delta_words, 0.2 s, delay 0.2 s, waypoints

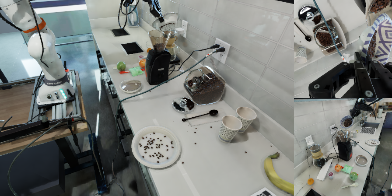R 72 241 907, 53 85 9, 13 -18 98, 11. Camera 686, 0 64 77, 100 0 0

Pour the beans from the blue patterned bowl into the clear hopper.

R right 1 down 1 near 1 tipaway 0 close 1
